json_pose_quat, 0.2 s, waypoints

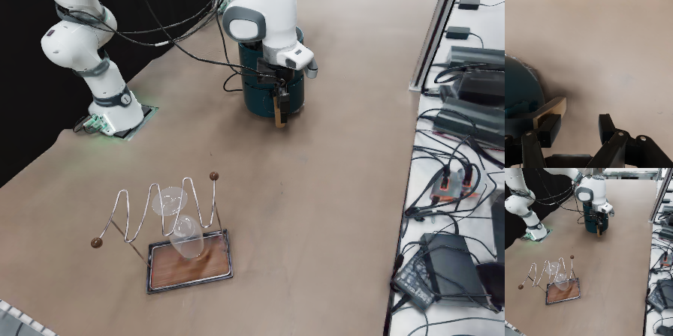R 600 105 111, 0 0 -100, 49 -87 0, 52. Camera 888 -607 724, -34 57 -75, 91 41 -10
{"arm": {"position": [0.600, 0.105, 0.111], "rotation": [0.002, 0.967, 0.255, 0.001], "gripper": 0.052}}

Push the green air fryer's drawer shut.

{"arm": {"position": [0.594, 0.115, 0.111], "rotation": [0.003, 0.967, 0.254, 0.000]}}
